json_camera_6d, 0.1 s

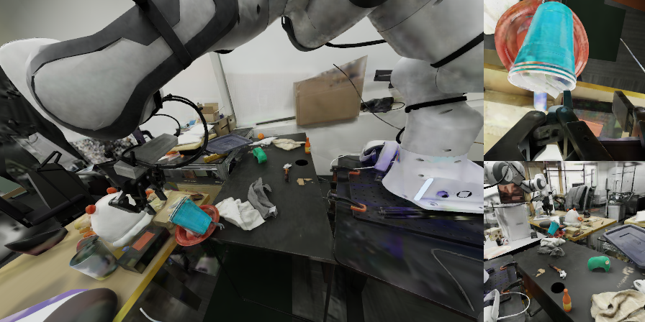R -238 122 380, 18 82 55, -17 57 -80, 44. Camera 463, -22 -86 -46
{"arm": {"position": [-0.238, 0.122, 0.380], "rotation": [0.969, -0.047, -0.242, -0.172, 0.574, -0.800], "gripper": 0.044}}

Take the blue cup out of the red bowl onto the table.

{"arm": {"position": [-0.243, 0.119, 0.388], "rotation": [0.970, -0.050, -0.237, -0.157, 0.615, -0.772], "gripper": 0.044}}
